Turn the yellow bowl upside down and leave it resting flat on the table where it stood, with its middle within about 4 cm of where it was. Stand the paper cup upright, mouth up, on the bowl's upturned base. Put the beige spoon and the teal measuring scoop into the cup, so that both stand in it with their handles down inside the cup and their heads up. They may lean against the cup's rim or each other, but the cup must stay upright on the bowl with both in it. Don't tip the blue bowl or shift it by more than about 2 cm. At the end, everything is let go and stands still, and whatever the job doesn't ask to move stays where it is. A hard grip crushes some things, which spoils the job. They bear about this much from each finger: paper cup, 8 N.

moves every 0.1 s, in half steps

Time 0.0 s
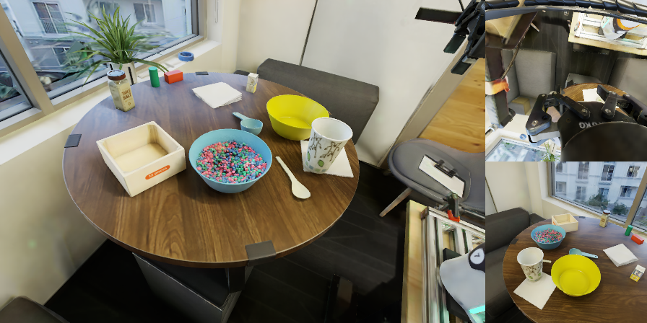C543 R615541379507599515466516407088e691491283

R490490495500500500462
R477482489500500500462
R447474479498502500465
R420470473496504500476
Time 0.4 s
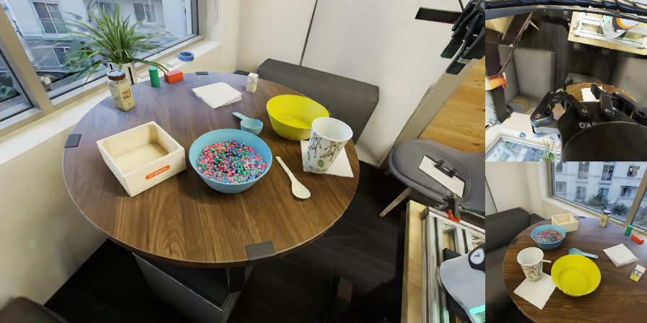C543 R612540378506599515467516407059e690490284

R386486475490506499486
R367506480484508497500
R351534493478510495500
R340556506476512496500
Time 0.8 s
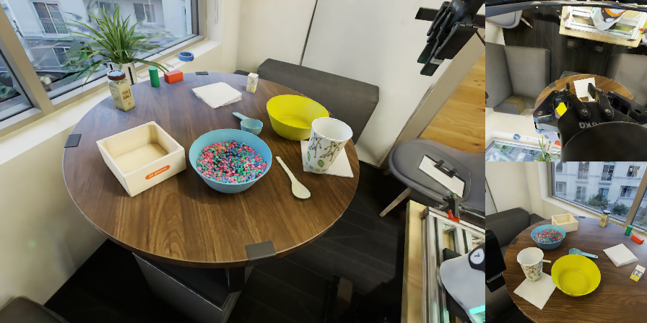C543 R595542373506599509465510407050e682485291

R342566530472508498500
R345570548468504500500
R361568581460498507500
R374564606455490511500
